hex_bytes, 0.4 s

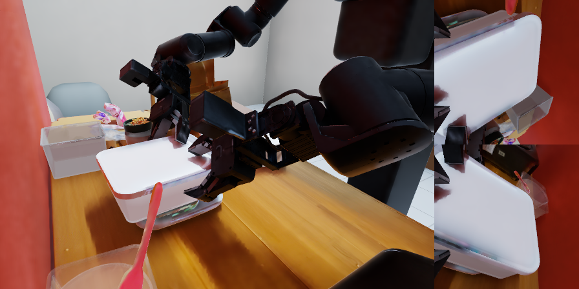R -100 250 528, 6 56 -83, -74 58 34, 76. L -39 252 433, -72 56 42, 2 -58 81, 77. Camera 341, 1 41 91, 100 -2 0

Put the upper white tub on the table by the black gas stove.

83E77A6DA80A7F87F64E483D92C7A080A7F37F94FC
